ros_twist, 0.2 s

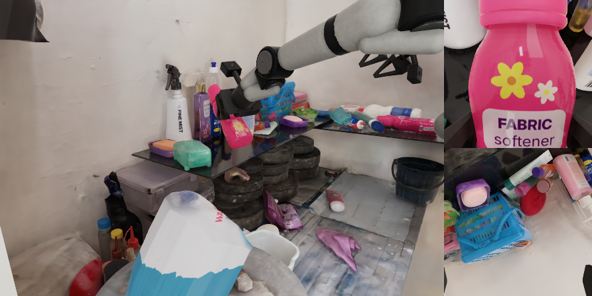R 300 -178 512, 79 2 -61, 26 89 38, 89. L 565 164 397, 71 -37 -59, -43 -90 5, 56. Camera 62 841 574, 58 -75 -31, -79 -61 0

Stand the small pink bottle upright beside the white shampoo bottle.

right_twist: {linear: {x: 0.000, y: 0.000, z: 0.000}, angular: {x: 0.00, y: 0.00, z: 0.00}}
right_gripper: {position: 0.089}
left_twist: {linear: {x: 0.033, y: -0.022, z: 0.029}, angular: {x: -0.23, y: -0.63, z: -0.19}}
left_gripper: {position: 0.040}
